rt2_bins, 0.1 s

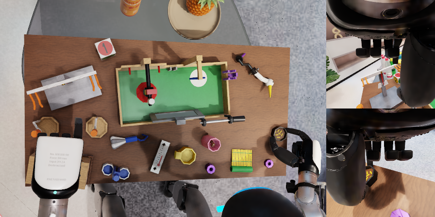R 196 -371 165, 43 25 -87, -50 87 1, 47, tips -30 -65 208, -29 -129 217, -11 -72 124, 12 -75 124, 33 -86 130. L 222 264 371, 40 -7 -91, 90 -15 41, 62, tips 3 63 203, 4 143 210, 10 76 122, 32 81 120, 54 87 122. Camera 314 189 1016, -4 -18 -98, 3 -98 18

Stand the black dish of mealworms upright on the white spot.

0 126 129 137 128 129 129 255 128 128 128 128 128 128 128 128 128 128 128 128 128 128 128 128 128 128 128 128 128 109 128 128 128 128 128 128 128 128 128 128 128 128 128 128 128
